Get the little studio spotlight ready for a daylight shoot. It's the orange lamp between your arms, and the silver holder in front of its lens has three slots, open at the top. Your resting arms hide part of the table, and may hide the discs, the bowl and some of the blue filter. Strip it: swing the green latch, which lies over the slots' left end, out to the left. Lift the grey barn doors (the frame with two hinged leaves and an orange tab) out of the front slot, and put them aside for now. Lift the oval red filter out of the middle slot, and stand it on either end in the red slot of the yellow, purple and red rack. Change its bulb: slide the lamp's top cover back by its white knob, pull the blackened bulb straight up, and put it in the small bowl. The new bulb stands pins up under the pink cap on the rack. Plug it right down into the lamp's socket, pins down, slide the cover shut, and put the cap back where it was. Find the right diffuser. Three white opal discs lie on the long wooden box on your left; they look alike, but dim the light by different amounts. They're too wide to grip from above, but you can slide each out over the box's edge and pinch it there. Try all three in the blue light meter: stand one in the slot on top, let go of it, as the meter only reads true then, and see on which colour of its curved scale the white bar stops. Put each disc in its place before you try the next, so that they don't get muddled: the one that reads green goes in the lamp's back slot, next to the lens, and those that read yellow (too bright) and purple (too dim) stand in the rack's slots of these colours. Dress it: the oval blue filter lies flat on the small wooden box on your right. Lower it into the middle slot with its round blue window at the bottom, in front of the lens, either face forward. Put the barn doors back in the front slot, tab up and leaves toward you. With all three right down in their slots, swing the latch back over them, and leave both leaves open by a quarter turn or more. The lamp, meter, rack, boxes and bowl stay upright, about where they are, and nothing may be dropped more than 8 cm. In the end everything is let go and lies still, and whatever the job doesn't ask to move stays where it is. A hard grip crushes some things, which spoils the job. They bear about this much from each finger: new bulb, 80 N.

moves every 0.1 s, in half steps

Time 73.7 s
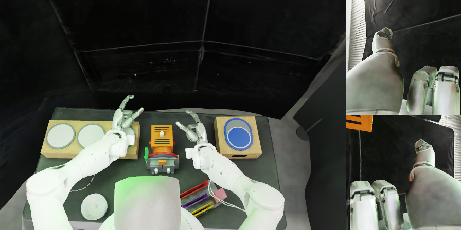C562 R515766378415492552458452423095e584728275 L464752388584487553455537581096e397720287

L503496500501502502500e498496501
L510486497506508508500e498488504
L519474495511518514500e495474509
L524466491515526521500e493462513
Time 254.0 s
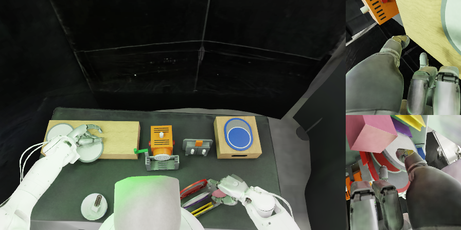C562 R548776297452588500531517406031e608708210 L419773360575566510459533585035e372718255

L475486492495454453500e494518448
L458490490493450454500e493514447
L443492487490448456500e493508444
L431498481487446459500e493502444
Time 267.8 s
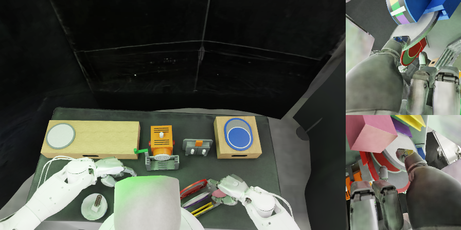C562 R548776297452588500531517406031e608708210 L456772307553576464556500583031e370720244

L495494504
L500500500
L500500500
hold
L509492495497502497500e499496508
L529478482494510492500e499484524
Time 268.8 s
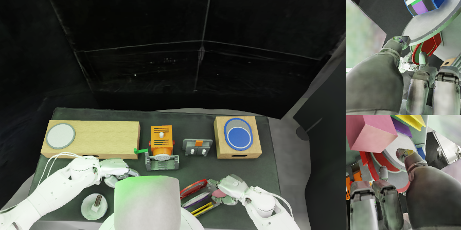C562 R548776297452588500531517406031e608708210 L462766303554571455564501577031e369716250

hold
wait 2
L503510495
L508520488
L507514492
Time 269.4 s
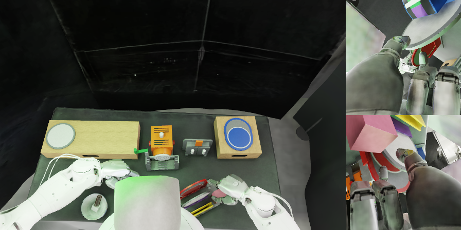C562 R548776297452588500531517406031e608708210 L463769301554571455563501577031e370716250

L508514494500500500493
L510520490500500500493
L508514491
L503504497500500500475
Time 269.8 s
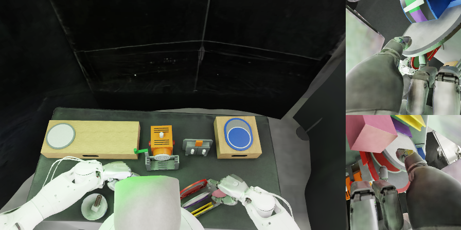C562 R548776297452588500531517406031e608708210 L464771300554571455563501577015e370718250

L500500500500500500475
hold
hold
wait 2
L500488500
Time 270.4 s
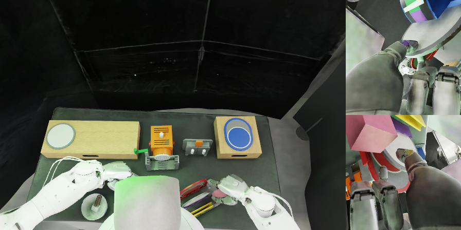C562 R548776297452588500531517406031e608708210 L464771300554571455563501577004e370717250

L500476500
L500472500
L498472501
L498472501
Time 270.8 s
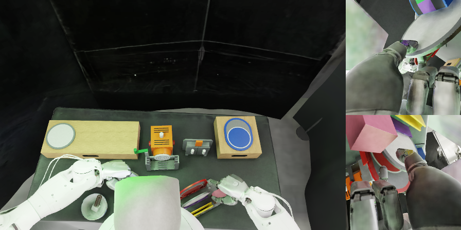C562 R548776297452588500531517406031e608708210 L464765300554571454564501577004e369715249

L500472503
L501472502
L500484500
L498484501
